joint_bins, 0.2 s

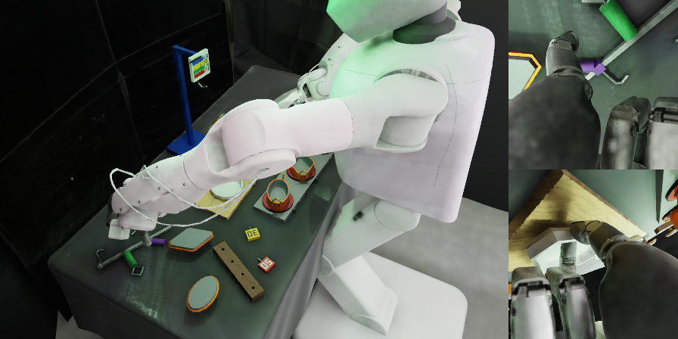R joints 86 -56 -39 102 -81 -29 -9, 389 -139 31, 1 48 -88, -100 -4 -3, 2, tips -37 -91 192, -37 -98 191, -24 -79 95, -4 -81 90, 15 -87 80. L joints 105 -45 -64 53 -97 -22 22, 542 457 67, 13 30 -95, 89 -45 -2, 94, tips -59 47 196, -61 158 195, -25 78 98, -4 80 93, 15 85 83. Camera -16 879 870, 32 -66 -68, -90 -43 -2

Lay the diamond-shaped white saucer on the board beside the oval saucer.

127 129 128 127 128 127 128 0 128 128 128 128 128 128 128 128 128 128 128 128 128 128 128 128 128 128 128 128 128 128 255 128 128 128 128 128 128 128 128 128 128 128 128 128 128 128
